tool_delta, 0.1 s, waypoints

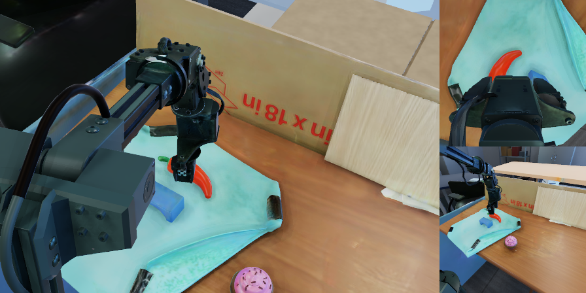R -40 494 398, 0 100 -1, -11 -1 -99, 50. Camera 569, 0 76 64, 100 0 0

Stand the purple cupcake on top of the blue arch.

R524535493501501464501
